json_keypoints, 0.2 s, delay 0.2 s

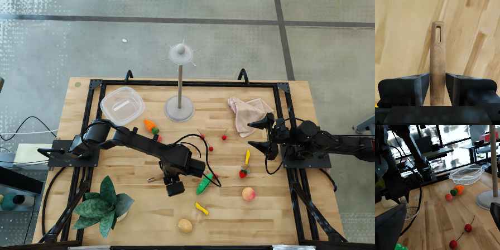R 28 -217 199, 13 99 -5, 96 -13 -24, 80. L -104 104 78, -4 19 -98, 95 30 2, 23. Camera -313 52 1052, 40 -3 -91, 0 -100 3
{"right": {"points": [12.7, -336.1, 205.0, -19.9, -210.5, 211.6, 75.9, -223.9, 187.4]}, "left": {"points": [-98.5, 80.9, 196.1, -83.4, 110.4, 78.8, -124.0, 97.6, 78.1]}}

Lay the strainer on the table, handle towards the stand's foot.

{"right": {"points": [12.8, -336.1, 205.1, -19.9, -210.4, 211.5, 76.0, -223.9, 187.3]}, "left": {"points": [-81.6, 67.8, 195.7, -71.8, 92.5, 78.2, -91.8, 91.0, 78.0]}}
